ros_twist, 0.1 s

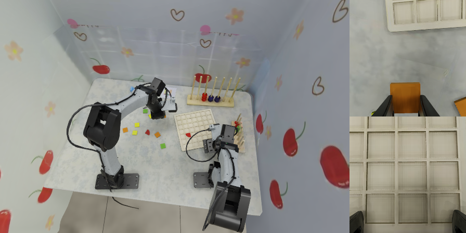R 187 -241 19, 49 10 -87, 19 -98 -1, 80. L 326 21 79, 13 -25 -96, -99 -13 -9, 24. Camera -168 -46 914, 50 0 -87, -1 -100 -1

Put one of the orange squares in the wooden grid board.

right_twist: {linear: {x: 0.000, y: 0.000, z: 0.000}, angular: {x: -0.02, y: -0.05, z: 0.00}}
right_gripper: {position: 0.080}
left_twist: {linear: {x: 0.013, y: -0.150, z: 0.001}, angular: {x: 0.04, y: 0.03, z: 0.01}}
left_gripper: {position: 0.018}
